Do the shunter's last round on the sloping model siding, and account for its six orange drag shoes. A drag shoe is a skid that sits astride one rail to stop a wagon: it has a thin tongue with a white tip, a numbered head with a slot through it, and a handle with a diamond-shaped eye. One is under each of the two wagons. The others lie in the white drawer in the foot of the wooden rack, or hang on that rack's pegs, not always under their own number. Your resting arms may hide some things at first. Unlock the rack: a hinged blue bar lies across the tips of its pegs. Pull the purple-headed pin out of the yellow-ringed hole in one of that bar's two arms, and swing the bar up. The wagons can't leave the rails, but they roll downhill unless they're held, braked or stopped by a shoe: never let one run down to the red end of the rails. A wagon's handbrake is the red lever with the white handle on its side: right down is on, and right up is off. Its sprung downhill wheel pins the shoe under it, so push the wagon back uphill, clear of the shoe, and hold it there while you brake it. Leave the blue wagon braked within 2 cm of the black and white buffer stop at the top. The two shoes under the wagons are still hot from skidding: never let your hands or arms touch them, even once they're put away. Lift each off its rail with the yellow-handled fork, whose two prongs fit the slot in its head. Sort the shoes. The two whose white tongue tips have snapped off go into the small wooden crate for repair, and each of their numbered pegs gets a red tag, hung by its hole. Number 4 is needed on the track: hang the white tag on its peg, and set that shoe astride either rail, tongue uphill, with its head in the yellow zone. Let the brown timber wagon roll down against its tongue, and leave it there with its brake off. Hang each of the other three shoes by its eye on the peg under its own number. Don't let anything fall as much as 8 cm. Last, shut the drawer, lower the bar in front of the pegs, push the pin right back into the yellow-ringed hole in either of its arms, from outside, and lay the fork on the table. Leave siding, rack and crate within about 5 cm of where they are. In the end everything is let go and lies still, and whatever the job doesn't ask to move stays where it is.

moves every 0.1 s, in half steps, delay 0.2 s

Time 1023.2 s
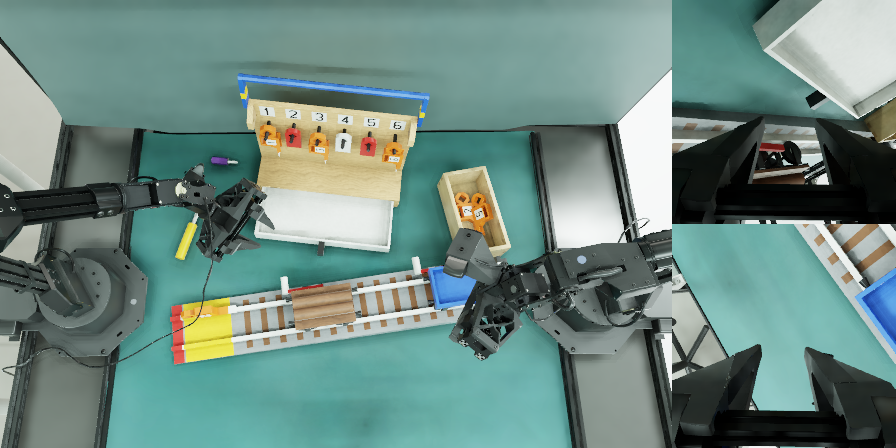C571 R549711280460588475547543577032 L477742327560579489562464570037

L514486458512546504500
L514486458511546503500
L512486459513546502500
L511486458513546502500
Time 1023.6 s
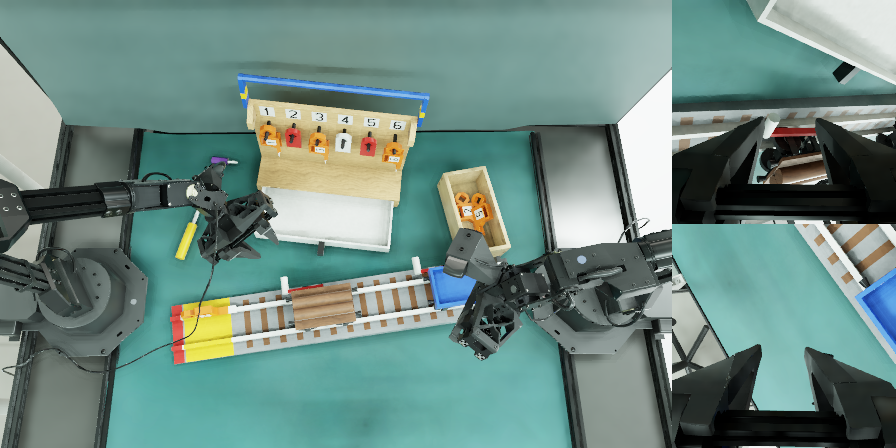C571 R549711280460588475547543577032 L479741318551583477581463545037

L512492459511542503500
L515496460509540504500
L514496473507526500500
L514500482503514498500
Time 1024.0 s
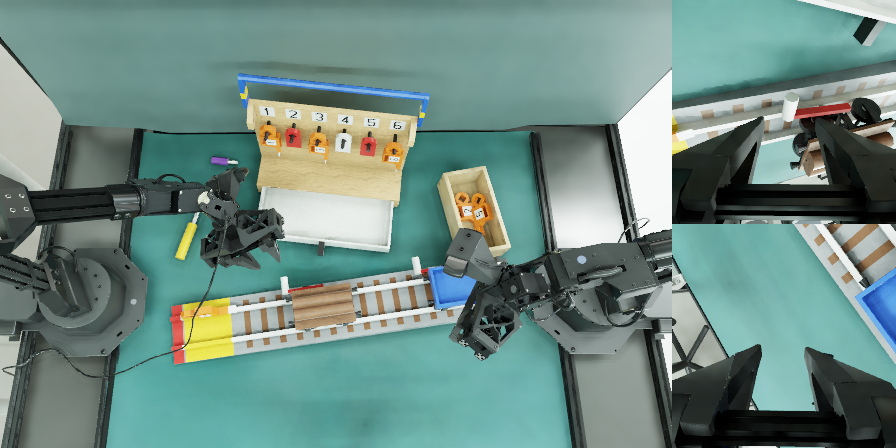C571 R549711280460588475547543577032 L480742311542586470591464523037

L515506490502506496500
L518506491
L518504491
L517504489
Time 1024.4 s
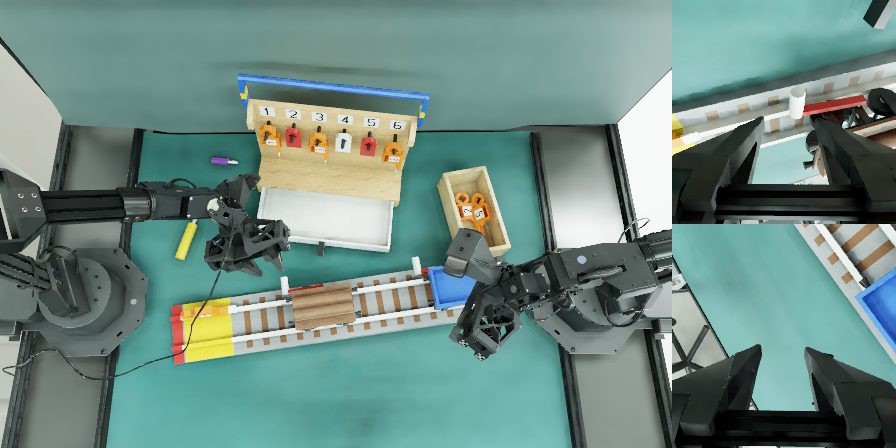C571 R549711280460588475547543577032 L481744309540586469591464519037

L517504489
L515504490
L514502492
L510496494
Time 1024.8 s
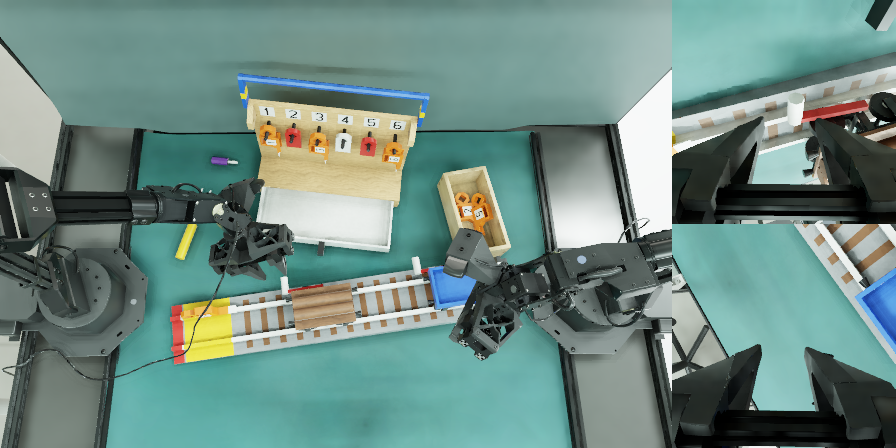C571 R549711280460588475547543577032 L482746308540586469591464519037

L508494495
L508492495
L507492496
L507490496
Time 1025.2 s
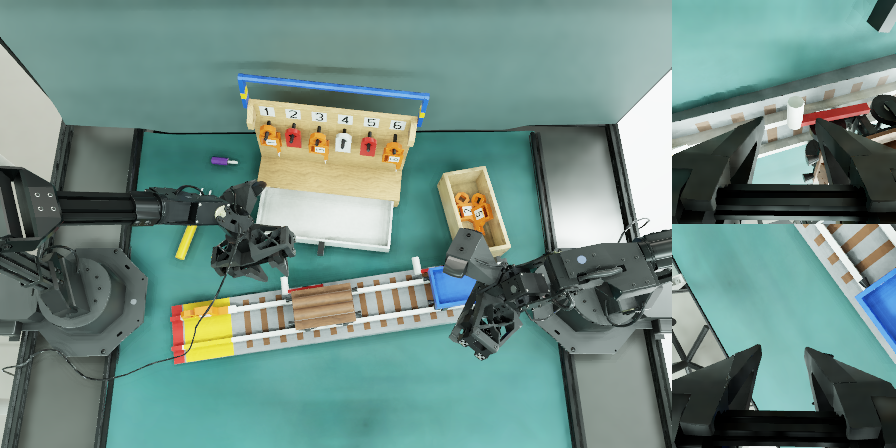C571 R549711280460588475547543577032 L483747308540586469591464519037

L507492496
L506492499
L506492501
L503494501
L503494501
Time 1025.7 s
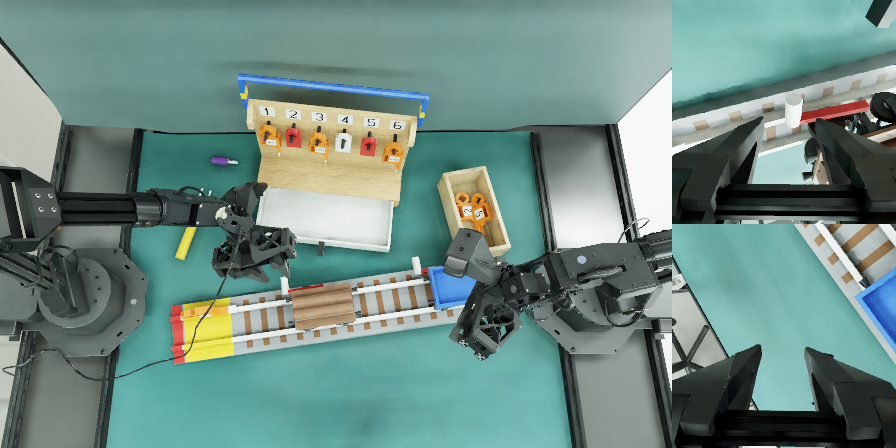C571 R549711280460588475547543577032 L483747307541586469591464518037

L503494501
hold
hold
hold
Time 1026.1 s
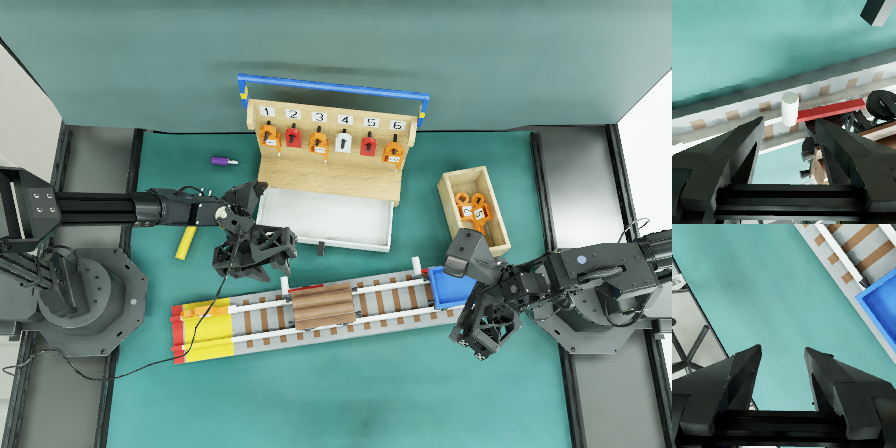C571 R549711280460588475547543577032 L484746308541586469591463518037

hold
L506514494
L511528491
L515542486
L515548486
L508536490
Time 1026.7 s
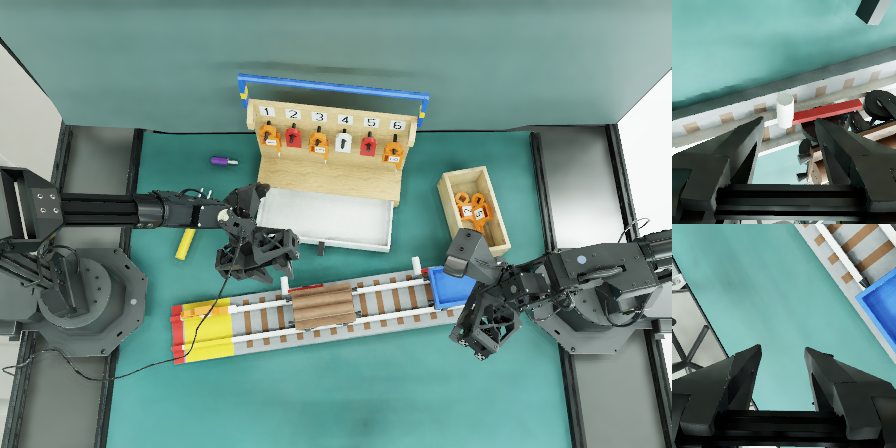C571 R549711280460588475547543577032 L486748306542585470590461518037

L502522496
L499514498499502503462
L497512499500502504462
L497508499499500503476
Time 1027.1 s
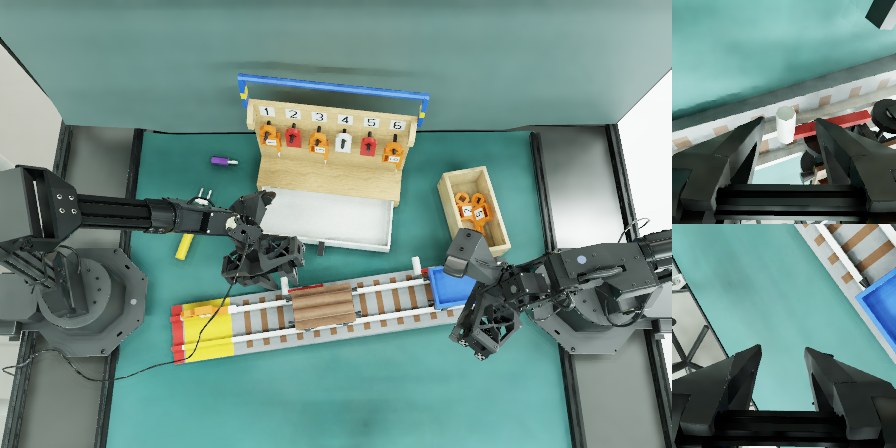C571 R549711280460588475547543577032 L487752305542586470591462518025

L499504498498500501488
L498504501498500501488
L500504500499500503488
L497494499497500518490
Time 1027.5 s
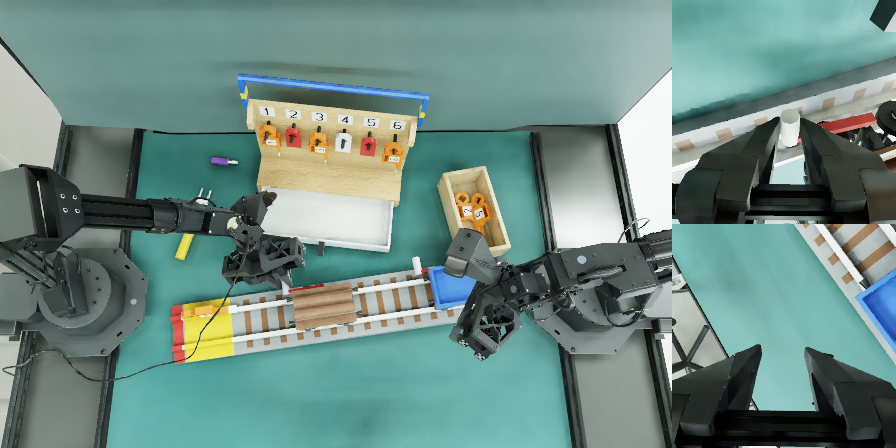C571 R549711280460588475547543577032 L487752305541586469591462517013

L497484499495500534490
L496476500496500543490
L497474499497502544490
L497474499495504545490
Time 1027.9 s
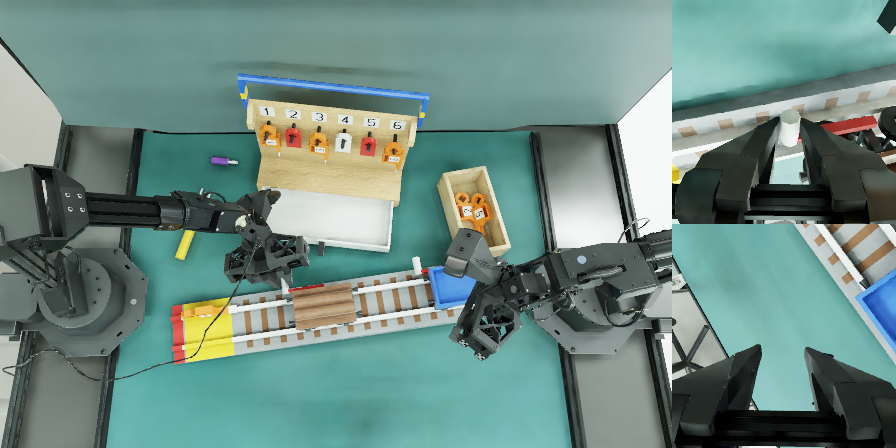C571 R549711280460588475547543577032 L486751305527590467596478519013

L500474500495502545490
L503474501495502545490
L504474500495502545490
L506472501494502544490
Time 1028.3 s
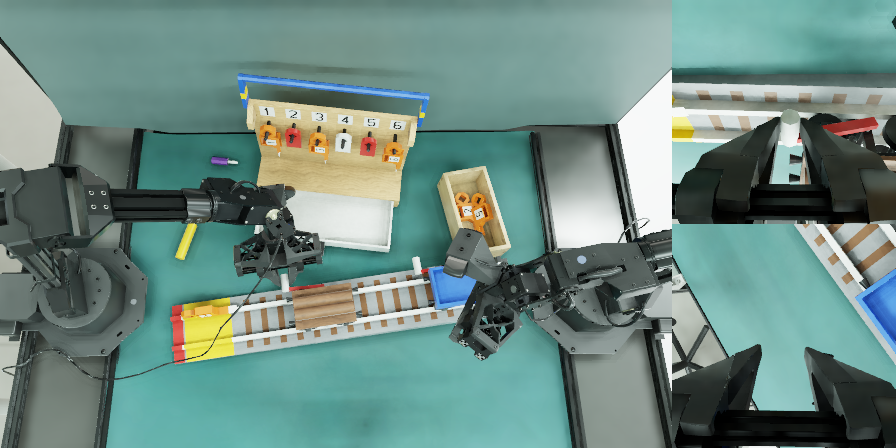C571 R549711280460588475547543577032 L485748305501593463598506519013

L508472502494502544490
L482480497497502533490
L459486495499500522490
L440494490501500509490
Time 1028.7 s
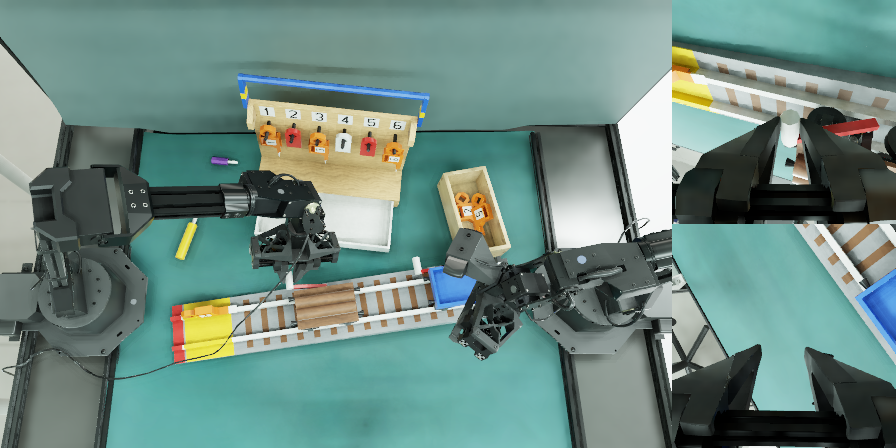C571 R549711280460588475547543577032 L485745305479589460594530518013

L424496488
L420496489
L419496487
L445494492
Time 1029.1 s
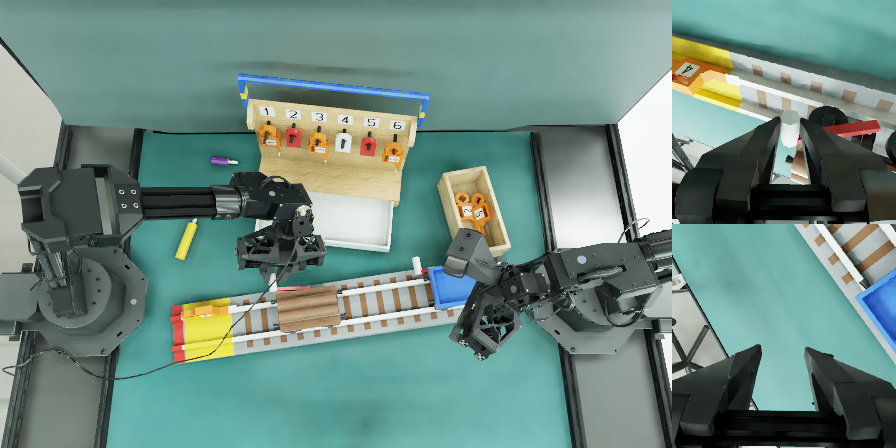C571 R549711280460588475547543577032 L473745303476588460593533518013

L450496491
L450494491
L448494492
L464494494
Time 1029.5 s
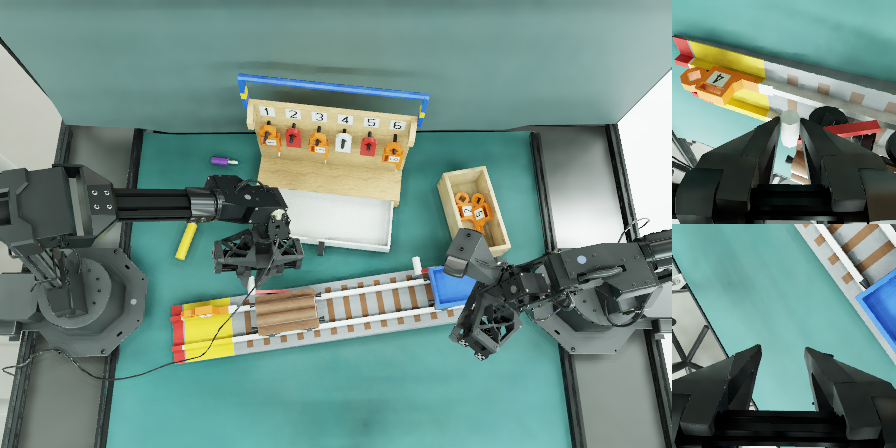C571 R549711280460588475547543577032 L465746302476588460593534518013

L468494494
L469494496
L471494495
L471494495
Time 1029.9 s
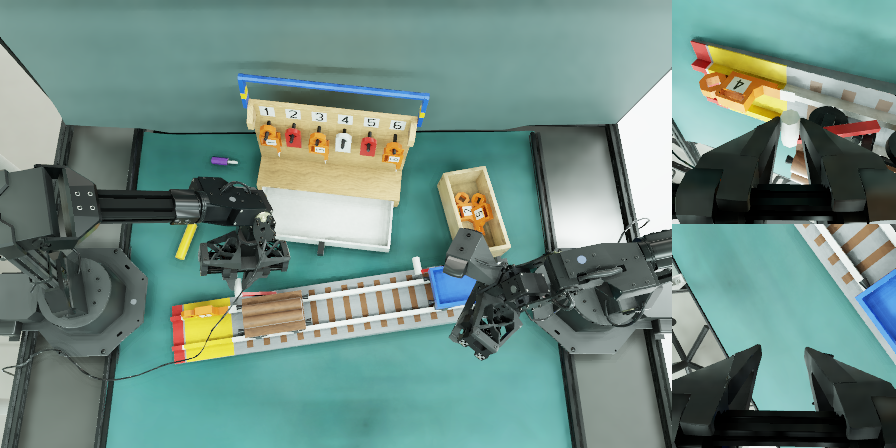C571 R549711280460588475547543577032 L461746302475588460592534518013

L474494495
L474494495
L474494495
L478494495
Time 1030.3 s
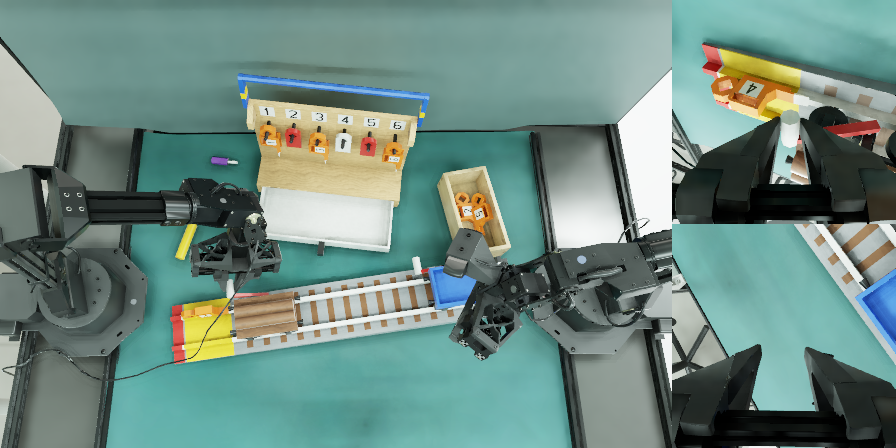C571 R549711280460588475547543577032 L458746301475588460592534518013

L485494498
L489492497
L492492498
L492492498
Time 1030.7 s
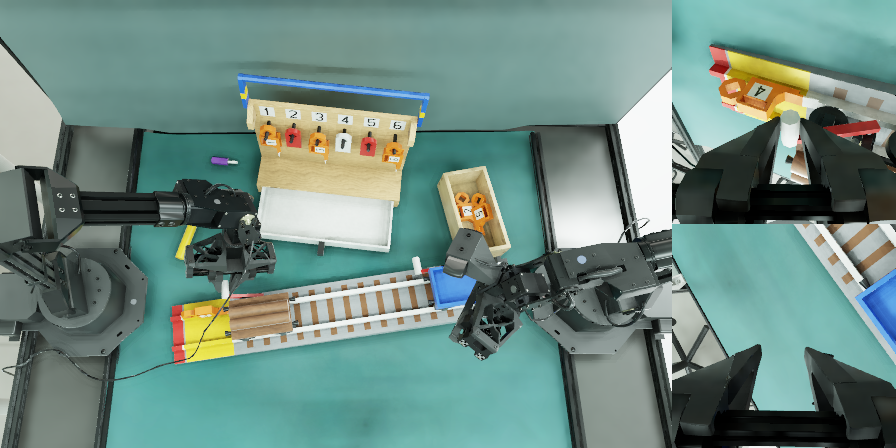C571 R549711280460588475547543577032 L457746301475588460592534518013

L491494496
L493494497
L497494499
L500496500
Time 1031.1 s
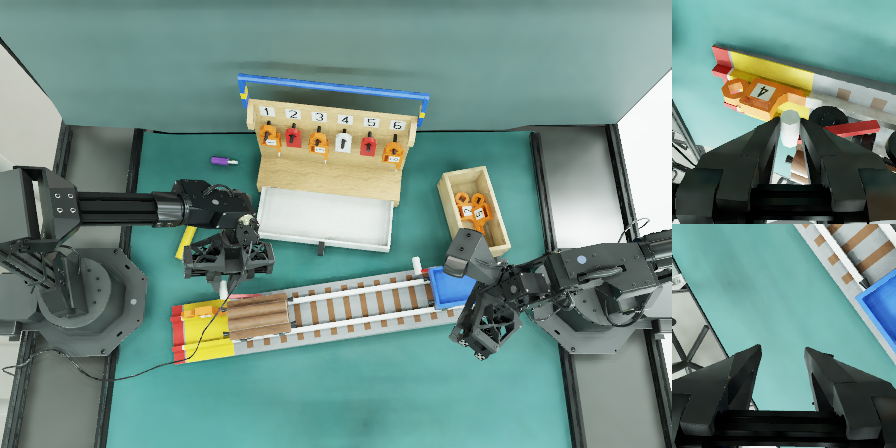C571 R549711280460588475547543577032 L455746301475588460592534518013

hold
hold
hold
hold
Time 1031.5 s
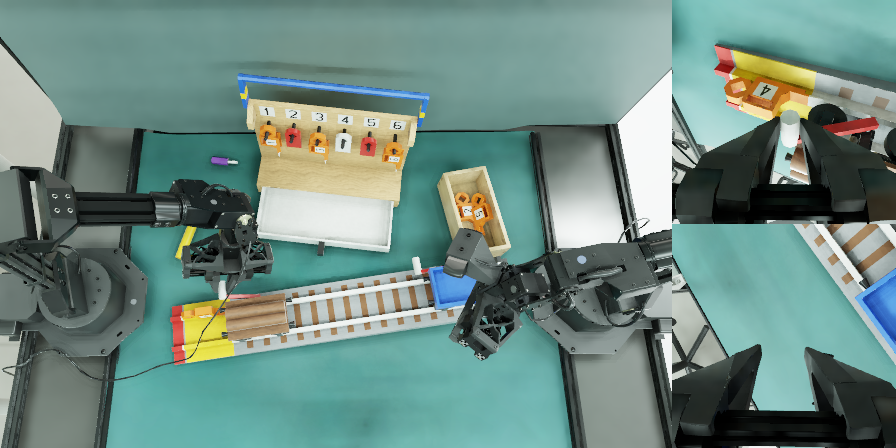C571 R549711280460588475547543577032 L455745301475588460592534518013

hold
L500500500499500503524
L500500500499500503524
L501500502500500500519
L502502503
L504502502
hold
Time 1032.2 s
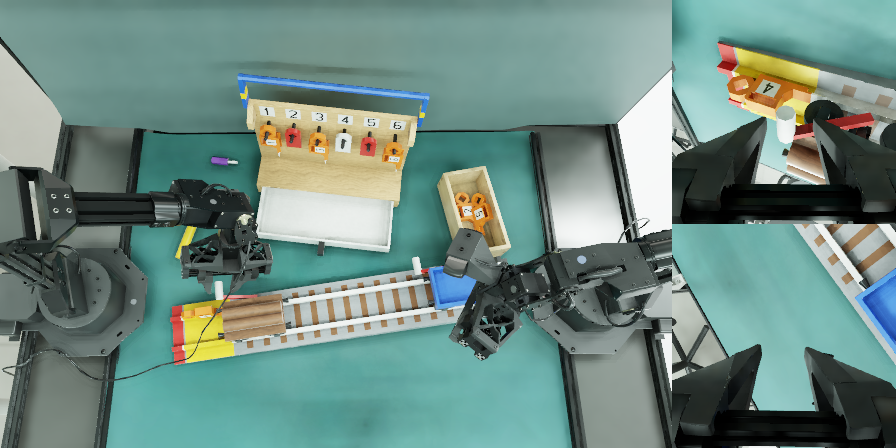C571 R549711280460588475547543577032 L455745300475588460592534518034

hold
L503494505
L504486510
L505478511
L507474512
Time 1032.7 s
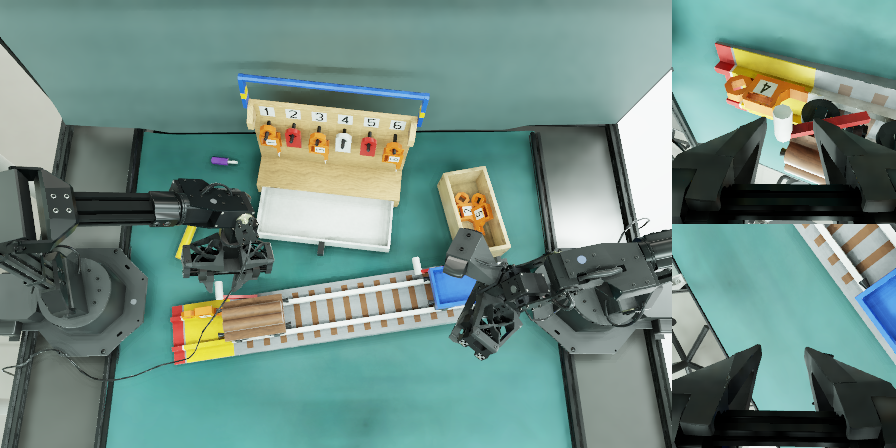C571 R549711280460588475547543577032 L456744301475588460592534517034

L516458523503500501500
L523442530506502499500
L541462531517506494500
L553488528529512489500
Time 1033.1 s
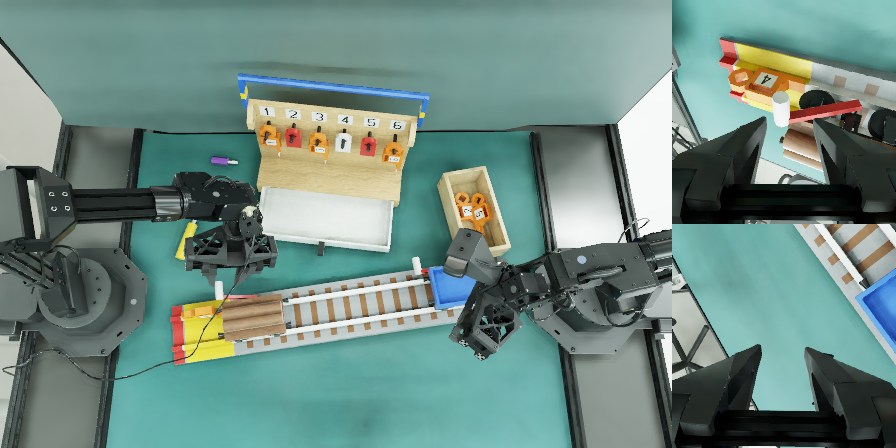C571 R549711280460588475547543577032 L459738304474589461593534517034

L563510522536516487500
L566522515539520487500
L567524517539520487500
L567526520539518487500
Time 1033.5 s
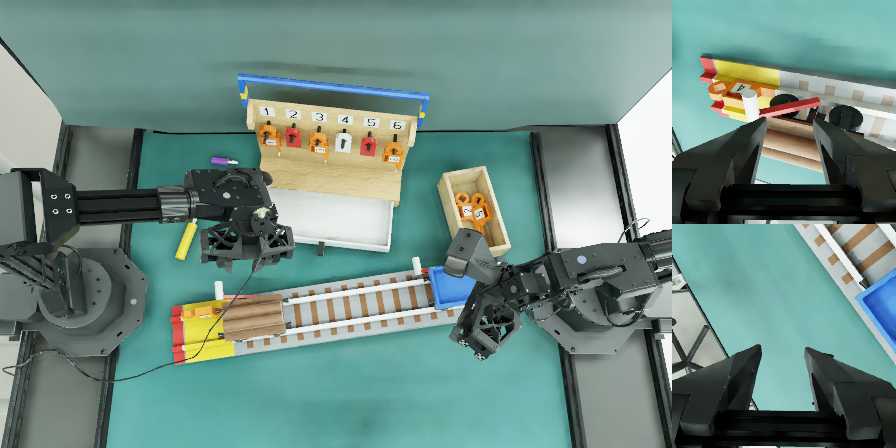C571 R549711280460588475547543577032 L469737309480596481596523516034

L566526523539518487500
L568524522539520487500
L568524519539520487500
L568522519541520486500
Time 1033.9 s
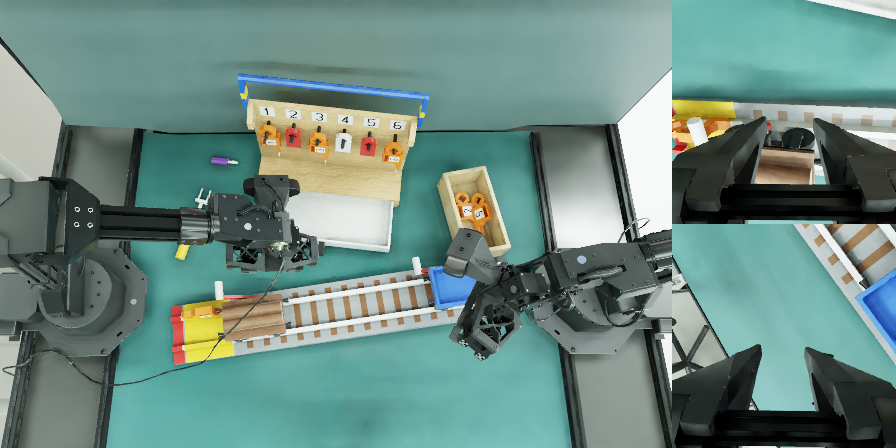C571 R549711280460588475547543577032 L482740313488599509599511509034

L569524521541520486500
L569522521541520486500
L546514514527516490500
L540516515524514492500
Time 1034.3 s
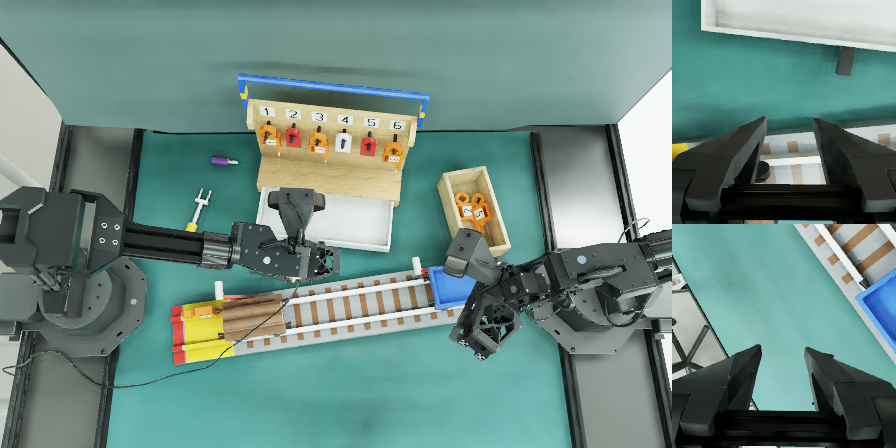C571 R549711280460588475547543577032 L494744316498595532600502500034

L539518518524512492500
L538518516522512493500
L525518513514510496500
L516520511508506497500
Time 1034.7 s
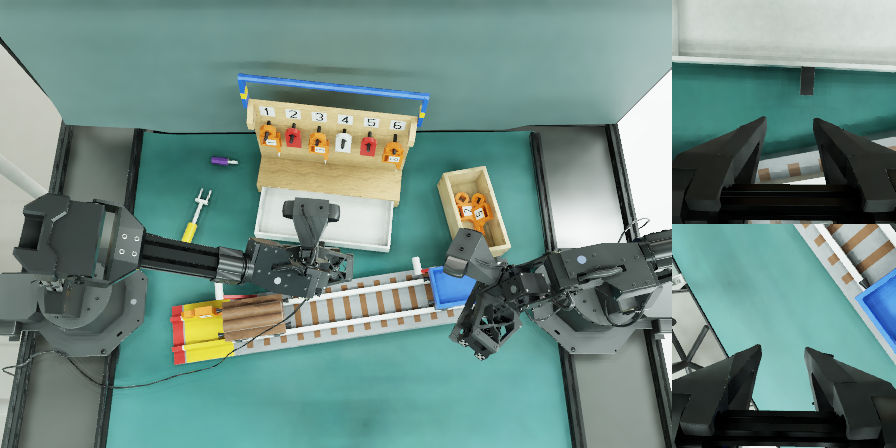C571 R549711280460588475547543577032 L500746319504590543600498495034

L508520514
L504520514
L502518515
L501516516
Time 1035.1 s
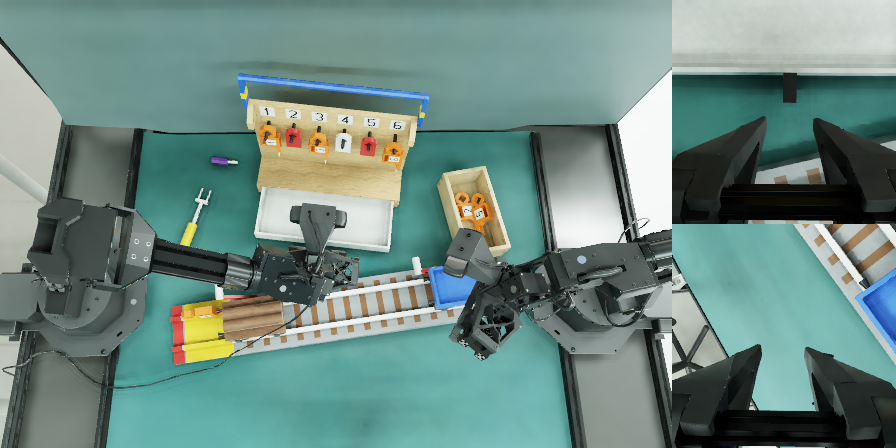C571 R549711280460588475547543577032 L502749319507589545600496492034

L499518517
L498516515
L496510512
L495508510
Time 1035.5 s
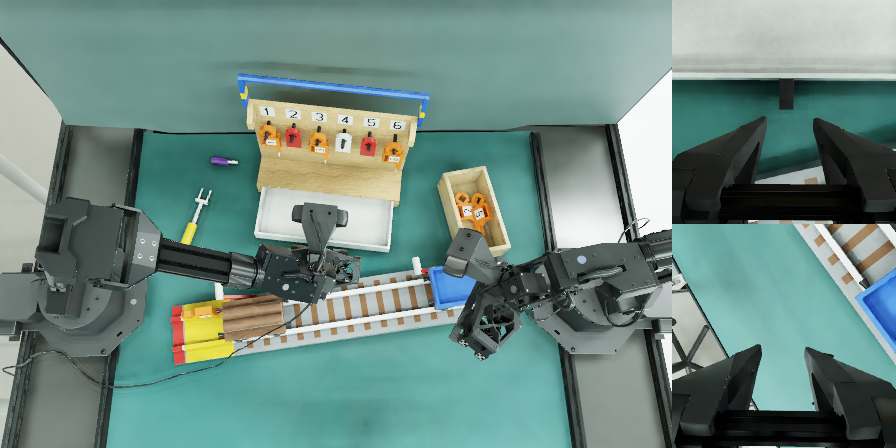C571 R549711280460588475547543577032 L503751321507589545600496492034

L495506508
L495506508
L495506508
L494504506
L495504503
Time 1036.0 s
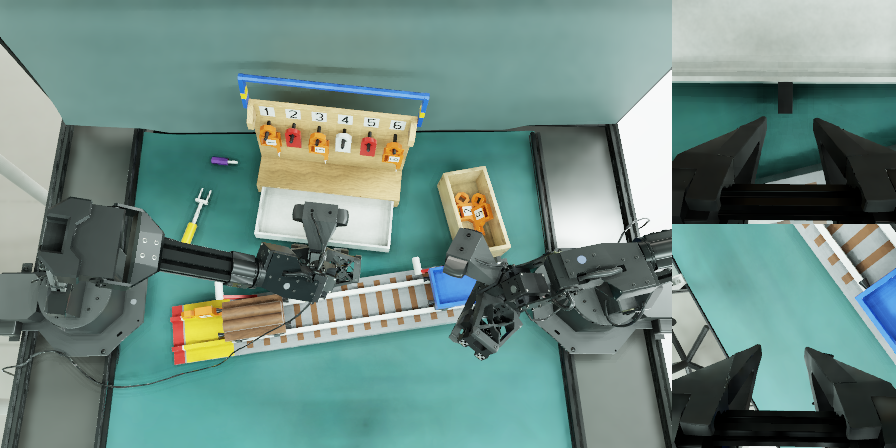C571 R549711280460588475547543577032 L503751322507589545600496492034

L497502502
hold
hold
hold
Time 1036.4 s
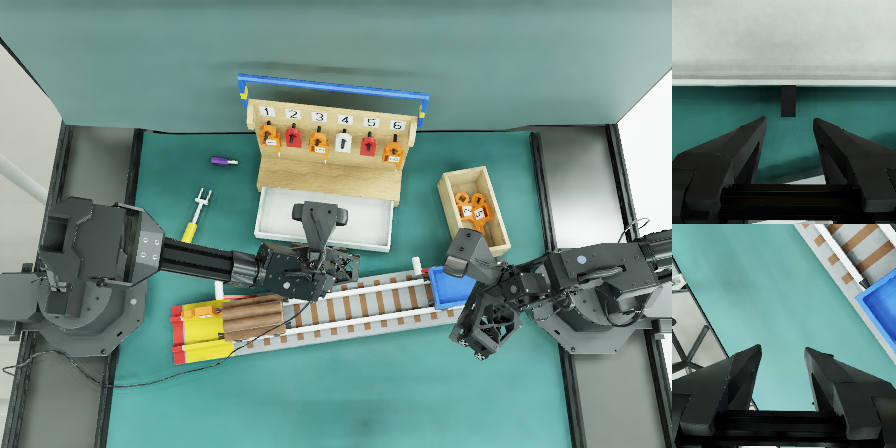C571 R549711280460588475547543577032 L502752322506589546600497492034

hold
L500512507
L502524515
L504534521
L502536522
L500524514
L500512507
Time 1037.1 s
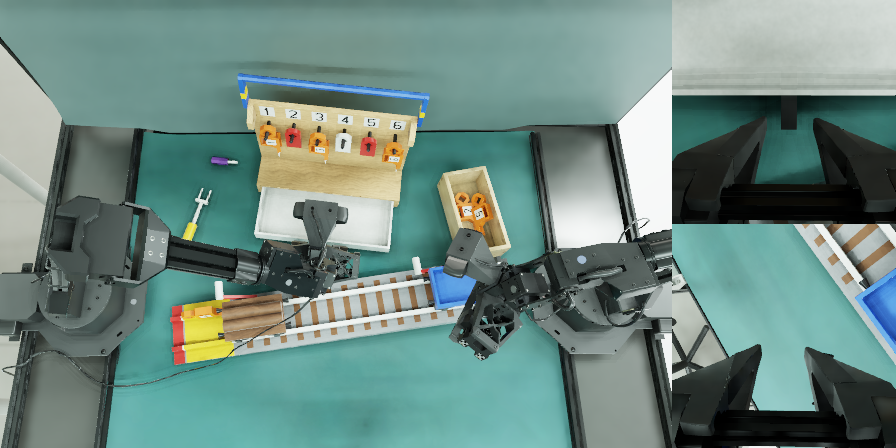C571 R549711280460588475547543577032 L503756325506589545600497492034

L502502499502500499474
L501502497501500502474
L501502497501500502484
hold
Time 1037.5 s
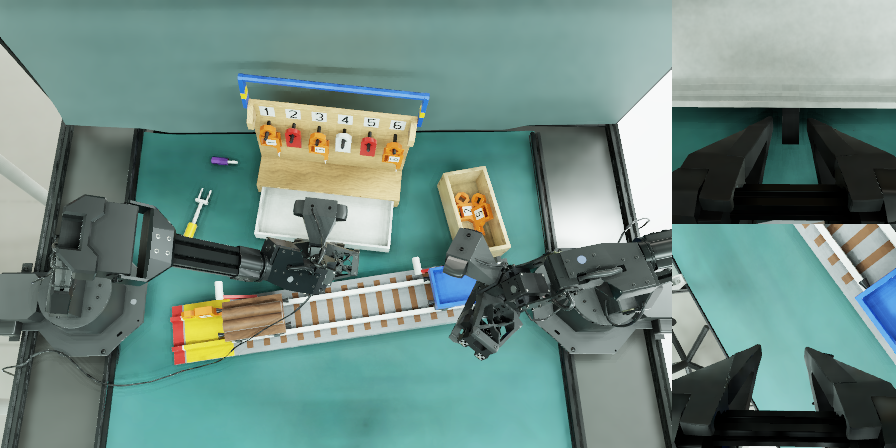C571 R549711280460588475547543577032 L502758326507589546600497492012

hold
hold
L503502524504500500506
L507500552511500498500
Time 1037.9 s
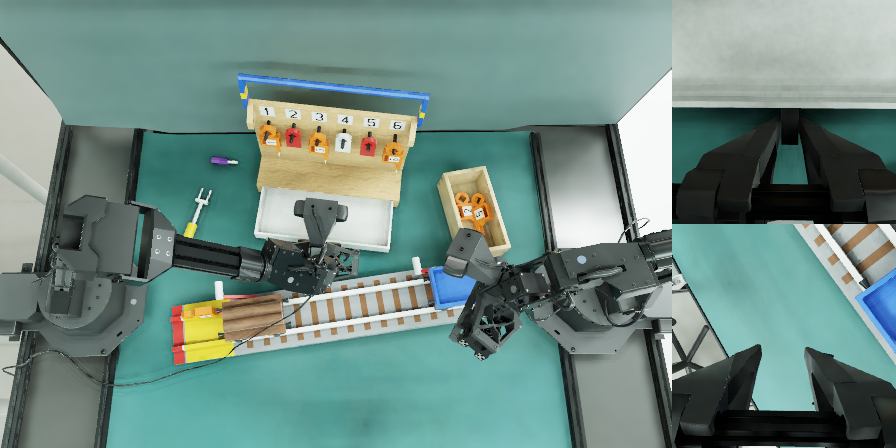C571 R549711280460588475547543577032 L502758326506588546600497492012

L508500570515500498500
L508500582517498497500
L507498557511500498500
L507498552511500498500
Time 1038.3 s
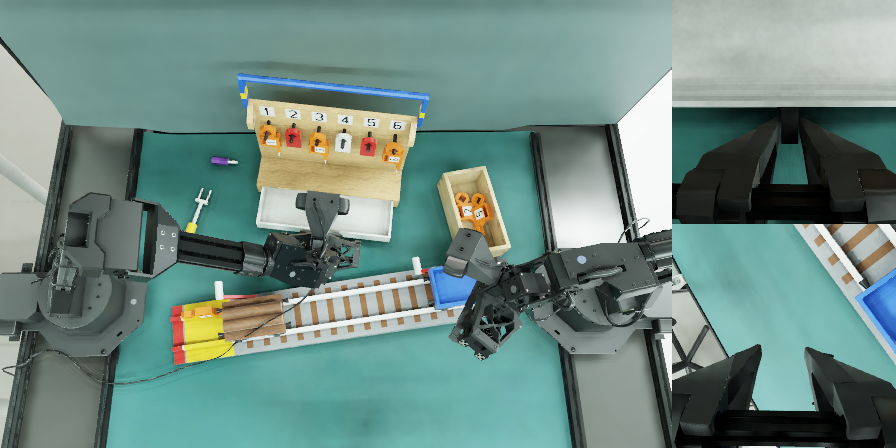C571 R549711280460588475547543577032 L504758335507585553600497491012

L506498551511500498500
L507498552510500496500
L503498538505498497500
L504498533505498497500
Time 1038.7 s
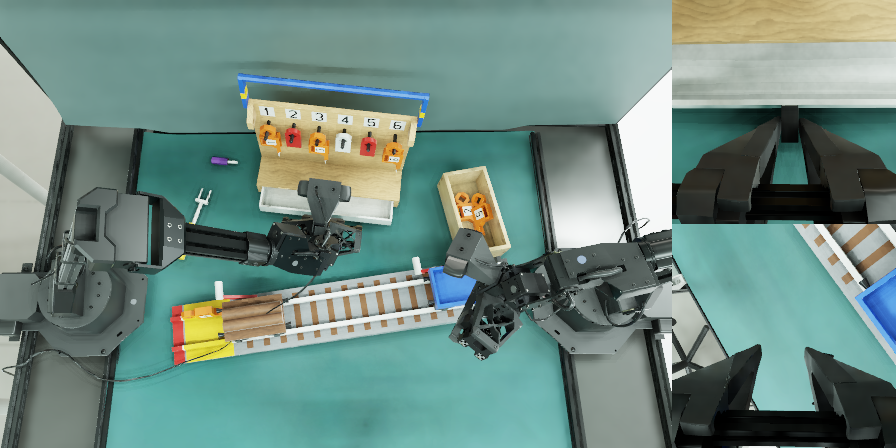C571 R549711280460588475547543577032 L505757343508581558599497490012

L503498531
L504498533504498500500
L502498529
L500500523503498498500
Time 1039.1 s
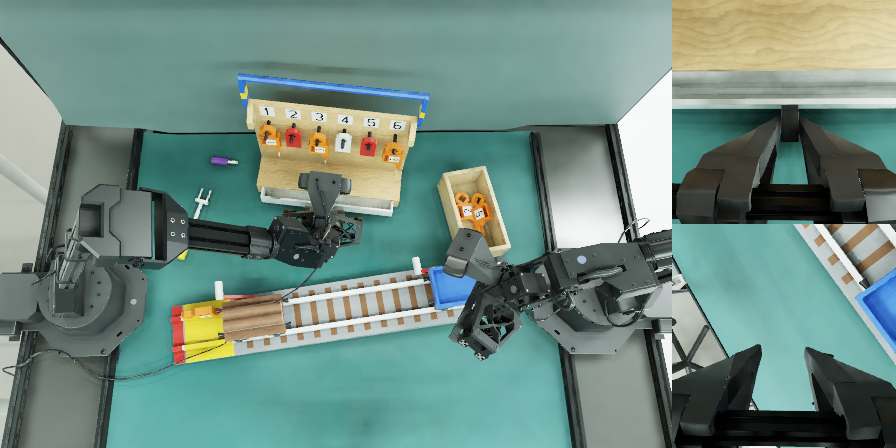C571 R549711280460588475547543577032 L505757347508580560600497491012

L502498522
L502498522503500498500
L501498525
L503498520
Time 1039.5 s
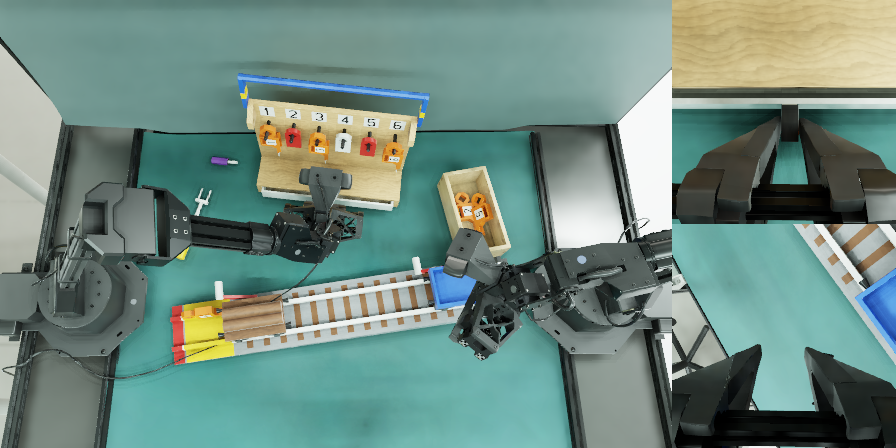C571 R549711280460588475547543577032 L505757350508578561600497491012

L501500516
L500498512
L499498510
L501498509
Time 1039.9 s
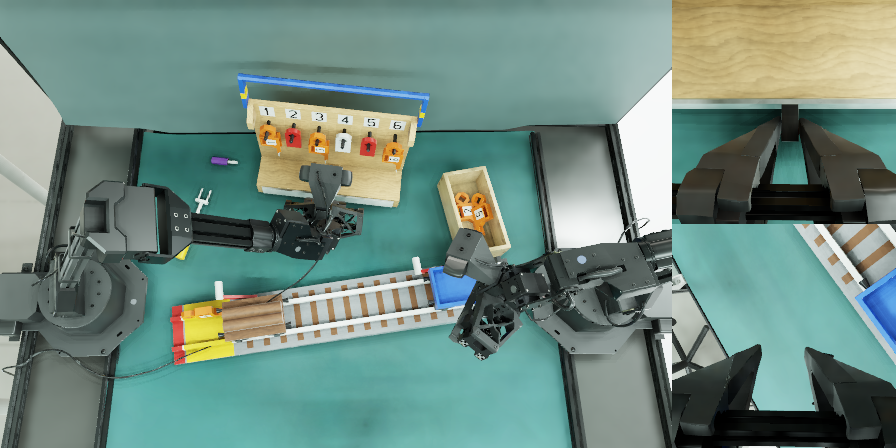C571 R549711280460588475547543577032 L506757351508578562599497490012

L501498509
L500498507
L500498507
L501498509
R491488527510496496500 L500498507500498500517
R482476554517492494500 L500498507500498500517
R472468572522492493500 L501496506502500499511
R478474556517494497500 L503494501
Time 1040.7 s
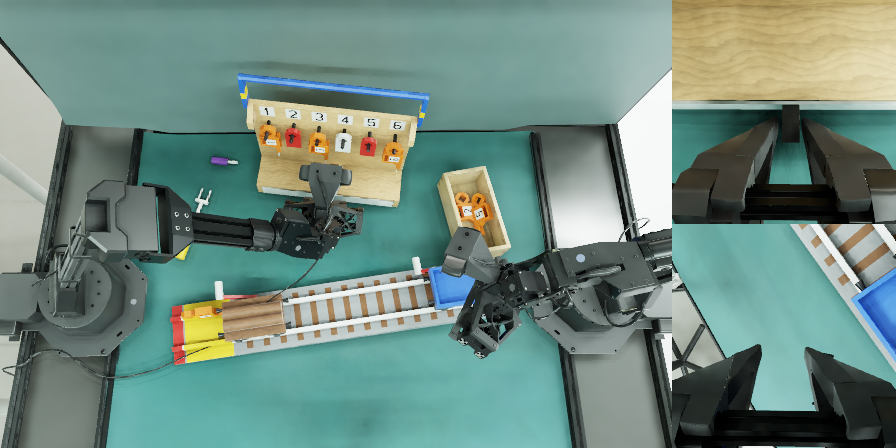C571 R548709284463590479546538580032 L505758352508578562600497492026

R477472554518492496500 L504484491
R473468559520490495500 L502476480
R469464571524490492500 L500468474
R477470557518494496500 L504466476
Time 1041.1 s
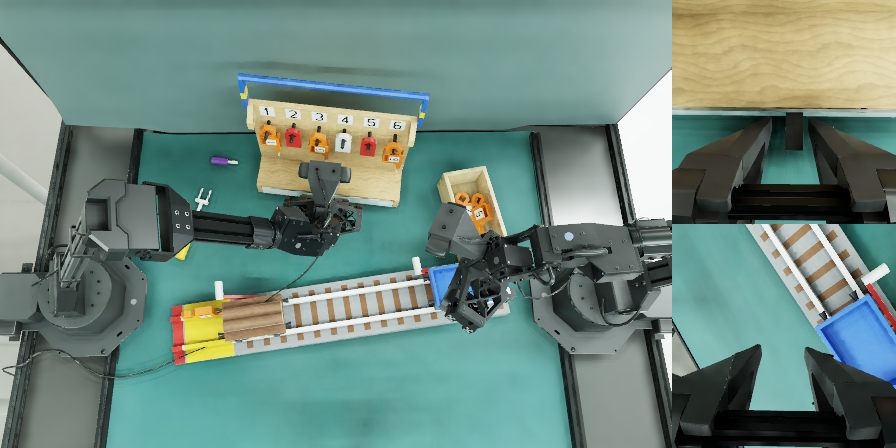C571 R543705294467593487543527586032 L505758353507578562600498492026

R477472554518492496500 L496454472
R474466561521490496500 L487444468501500494500
R472464572523490495500 L482434464500500493500
R478470559517494497500 L487446471500502493500
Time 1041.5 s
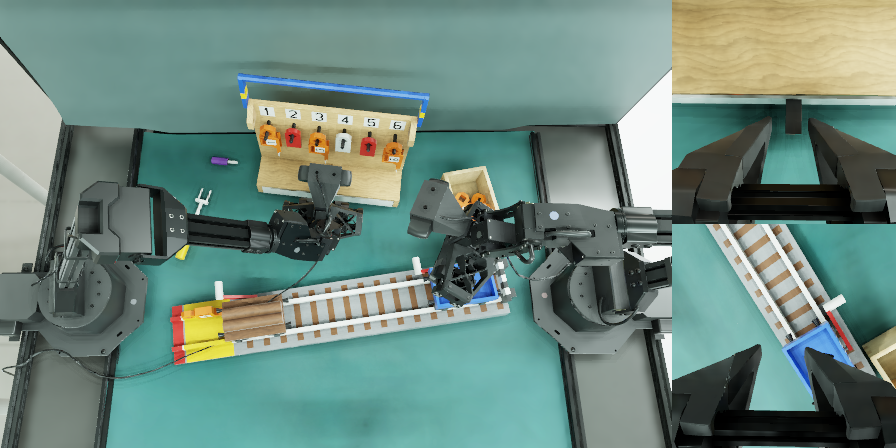C571 R539700304470595497539515591032 L504752349507578562600497492026

R478470556518494496500 L473446479501502490500
R474466561520490495500 L459438488500502486500
R471462570525490494500 L453428489503502482500
R477468557517494497500 L461444491503500486500
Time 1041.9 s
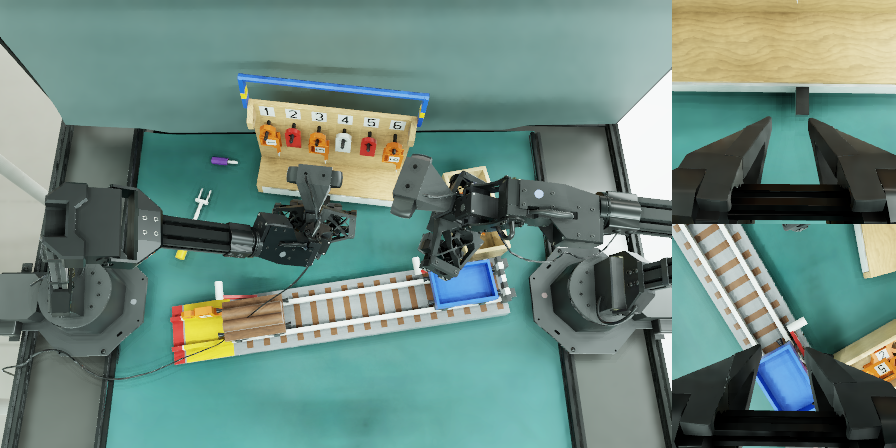C571 R534695316474596508534501594032 L499742345513577562599491491026

R478468556518492496500 L461446491503500486500
R475464562521490496500 L455442492502502485500
R472458572523490495500 L450432491501502483500
R479466558517494497500 L460448492502502487500
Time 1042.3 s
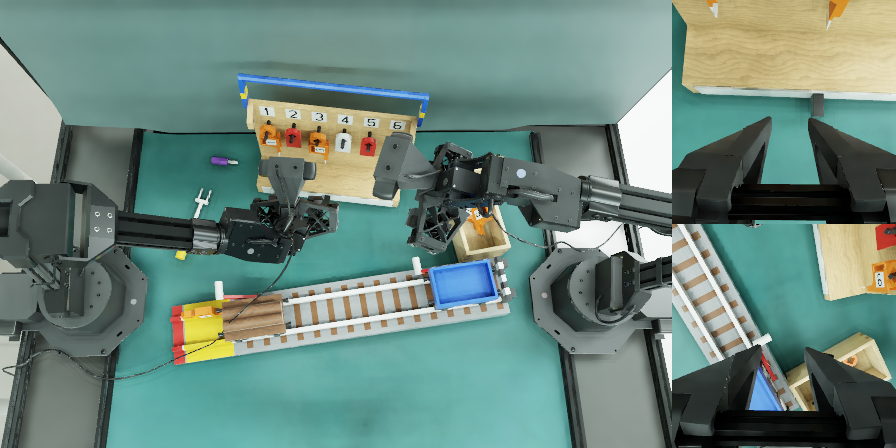C571 R530691325477596516529491595032 L493733345518575563598483492026

R479466558520494497500 L460452492502500487500
R478462563521492496500 L457448491502502487500
R474456572524492497500 L450438491502502485500
R481464557520496497500 L461454491502500487500
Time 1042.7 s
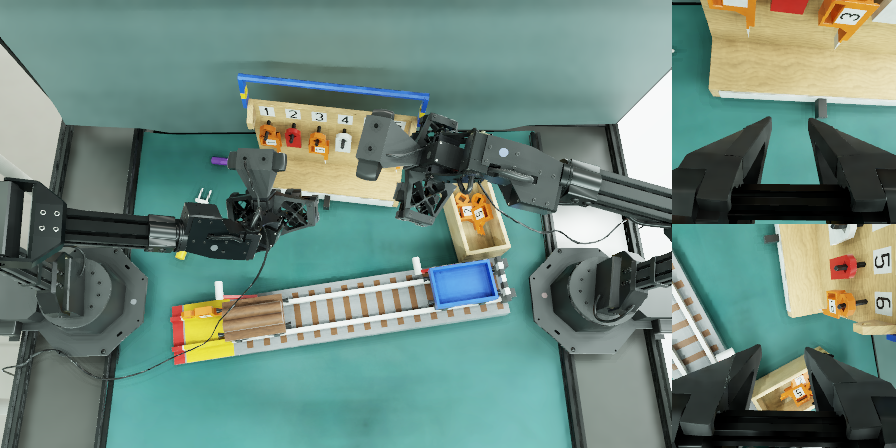C571 R525686335479594526523479595032 L487722344525573564596475491026

R481464557520494497500 L458456493503500489500
R477460561521492496500 L455454492503502489500
R474454572524492497500 L450444491502502487500
R483462560520496497500 L462460493501502490500
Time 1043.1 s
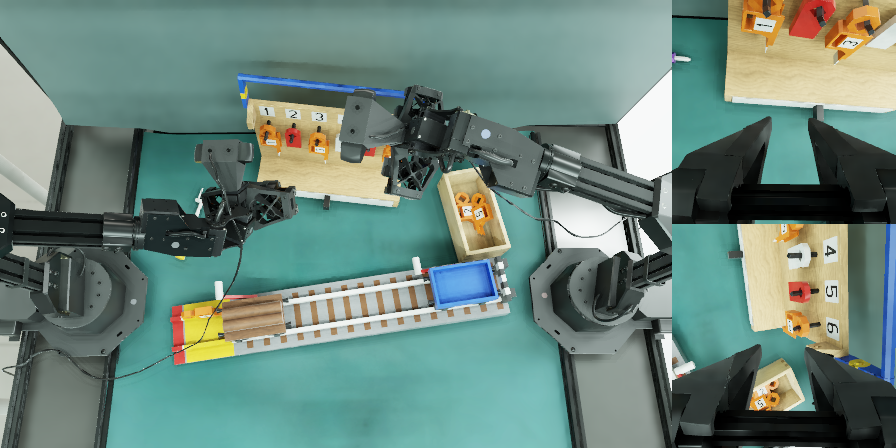C571 R520681347481591538517465592032 L479710344532569565593465491026

R484464557518494498500 L460460492501502490500
R482462554518494498500 L458462493502502492500
R481464552518494498500 L458460493502502492500
R486468546516496499500 L465468493501502494500
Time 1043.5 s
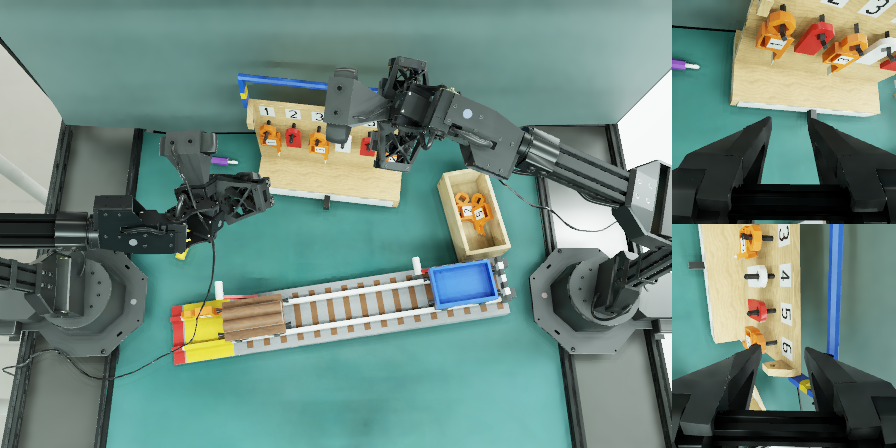C571 R516678356482588545512457589032 L473702343537566565590458491026

R492472533512496500500 L476482496501502497500
R494484525508498502500 L488496496
R496492519505500504500 L496508498
R496498517 L499512498
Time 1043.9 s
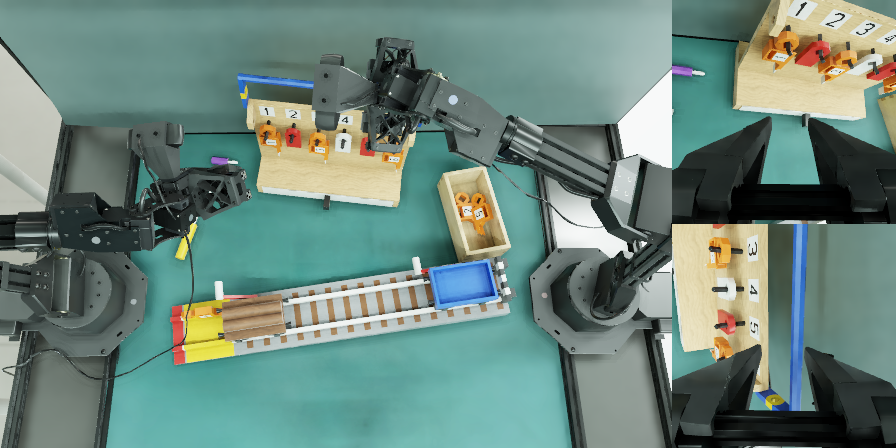C571 R514676362483585550509451587032 L468695342541564565588453490026

R498498515 L501512497
R498498513 L500512500
R500498512504500502500 L502512499
R499498510 L502510499
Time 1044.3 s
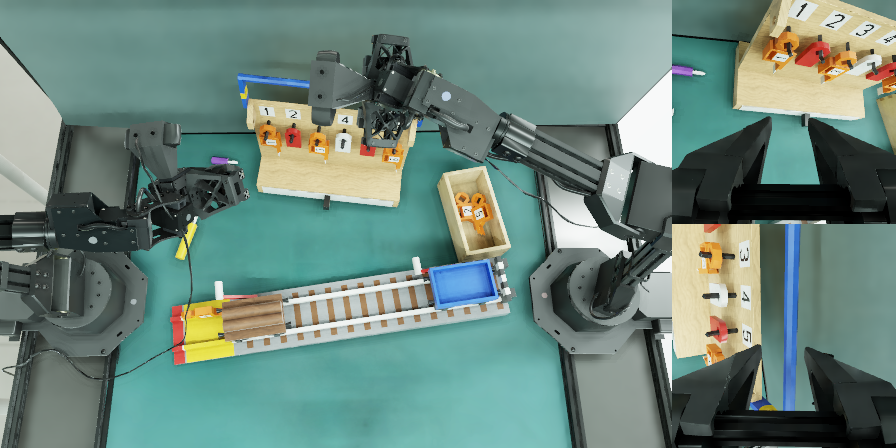C571 R512679365482585550509451586032 L468696342541564565588454490026

R501498509 L502508499
R504496507 L502506499
R504494502 L502504499
R504492500
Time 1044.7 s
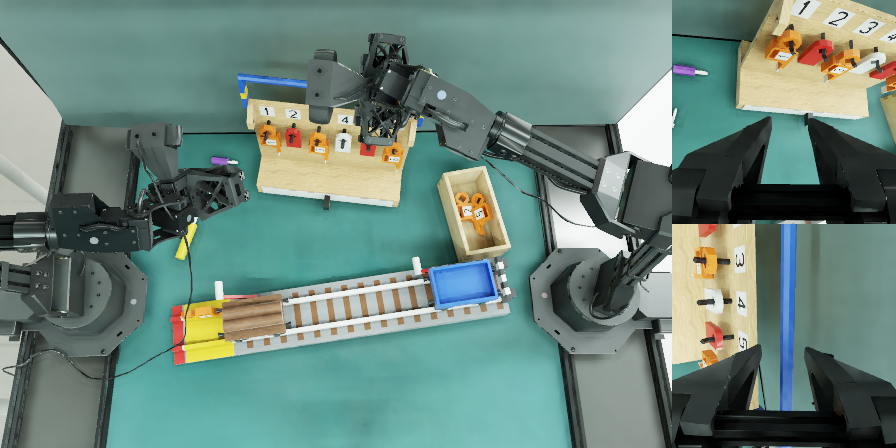C571 R512679367482584551509450586032 L467697342540564565589455490026

R504490500
R506488499
R506488499
R504490500
R503488498
R503488498
R503490498
R504492500
R503494501
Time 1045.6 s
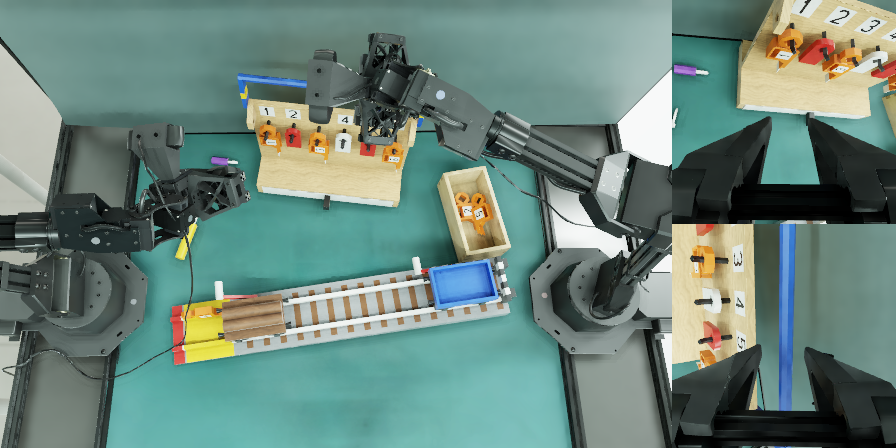C571 R512679367482584551509450586032 L468697342540564565589455490026

hold
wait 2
R498512508
R494524518
R493534523
